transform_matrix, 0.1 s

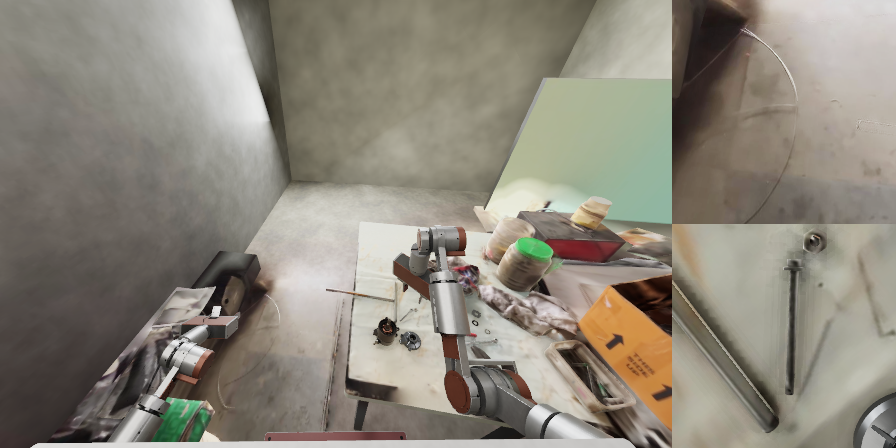R 546 -275 118, 14 -15 -98, -76 -65 -1, 57. L 549 421 -15, 75 1 -66, -1 -100 -3, 84. Base. Camera 58 -2 801, 80 0 -61, -1 -100 0
right matrix: 0.640 -0.756 0.142 0.546 -0.740 -0.655 -0.153 -0.275 0.208 -0.007 -0.978 0.118; gripper: 0.057
left matrix: 0.660 -0.010 0.751 0.549 -0.025 -1.000 0.009 0.421 0.751 -0.025 -0.660 -0.015; gripper: 0.084
base: 0.000 0.000 0.000

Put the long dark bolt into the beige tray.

right matrix: 0.639 -0.759 0.125 0.544 -0.744 -0.651 -0.150 -0.274 0.195 0.003 -0.981 0.112; gripper: 0.026
left matrix: 0.661 -0.010 0.751 0.549 -0.025 -1.000 0.008 0.421 0.750 -0.024 -0.661 -0.015
